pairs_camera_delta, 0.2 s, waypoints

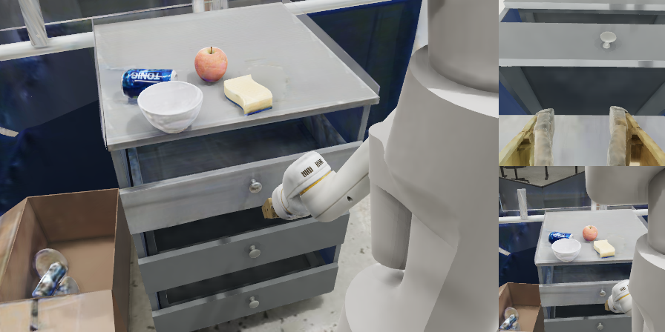R 72 103 1045, -19 26 95, -95 20 -24, 56. Camera 514, 0 -76 -64

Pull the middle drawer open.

position x=-23 y=+61 z=+34 rotation rx=-1.0 ry=-1.4 rz=-1.6 grip=-1
